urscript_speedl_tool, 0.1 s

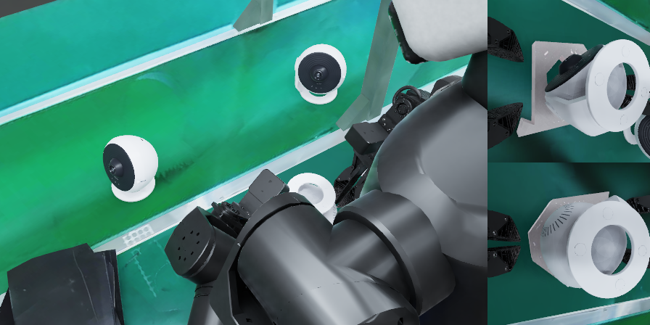R 190 930 653, -43 89 -15, -54 -12 83, 4. L 55 937 547, 43 82 38, 66 0 -75, 57. Camera 955, 0 78 63, 100 0 0

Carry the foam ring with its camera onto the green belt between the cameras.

speedl(in_tool([0.012, -0.003, 0.039, 0.00, 0.00, 0.00]), a=5) # right
rq_move(246) # right
speedl(in_tool([0.030, -0.004, 0.028, 0.00, 0.00, 0.00]), a=5) # left
rq_move(101) # left
